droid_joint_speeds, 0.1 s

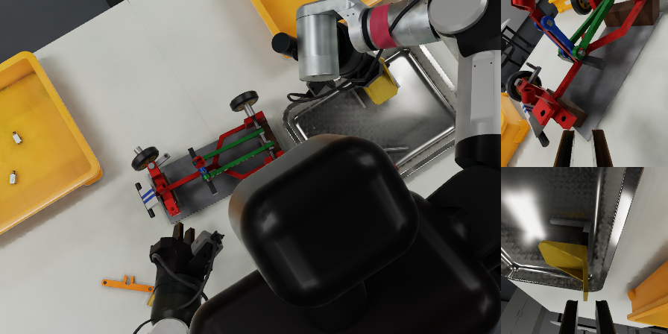R joints -84 -61 93 -88 -68 81 -124, 334 -355 108, -12 -50 -86, 99 2 -15, 16. L joints -8 56 -58 -117 -60 32 39, 234 124 84, 72 -45 -53, -70 -47 -54, 16. Camera 89 63 1285, 15 -9 -98, -53 -85 0

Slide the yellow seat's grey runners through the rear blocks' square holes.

[0.00, 0.00, -0.02, -0.02, 0.00, 0.01, 0.01, 0.67, 0.00, 0.00, 0.00, 0.00, 0.00, 0.00, 0.00, 0.68]
